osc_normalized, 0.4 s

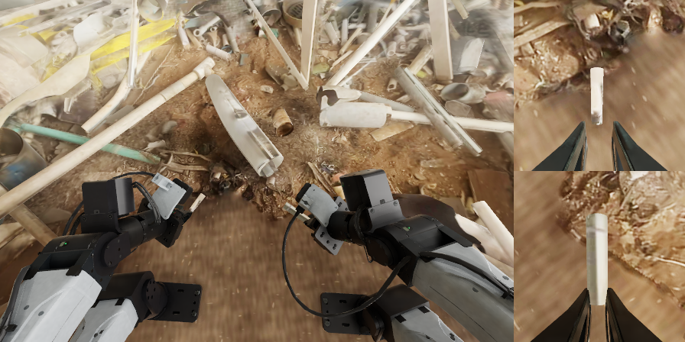R 182 -112 40, 28 41 -87, 83 -55 0, 16. L 188 198 42, 50 -28 -82, -48 -88 0, 25. Camera 54 2 544, 45 4 -89, 5 -100 -1

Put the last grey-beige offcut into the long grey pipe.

[0.181, 0.148, 0.044, 0.003, 0.011, -0.234, 0.97, 0.000, 0.000, 0.000, 0.000, 0.000, 0.000, 0.50]
